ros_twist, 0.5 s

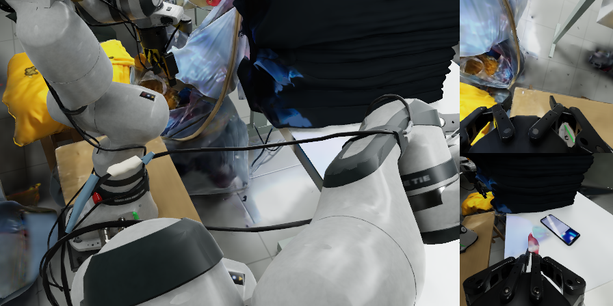R 470 -115 830, 19 70 -69, 96 -27 -1, 10. L 186 531 703, 13 -8 -99, 23 -97 10, 89. Camera -49 -618 1465, 26 70 -67, 94 -35 0

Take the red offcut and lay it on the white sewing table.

right_twist: {linear: {x: 0.047, y: -0.011, z: -0.032}, angular: {x: -0.04, y: 0.00, z: -0.12}}
right_gripper: {position: 0.000}
left_twist: {linear: {x: 0.023, y: 0.081, z: -0.088}, angular: {x: 0.02, y: 0.12, z: 0.44}}
left_gripper: {position: 0.089}
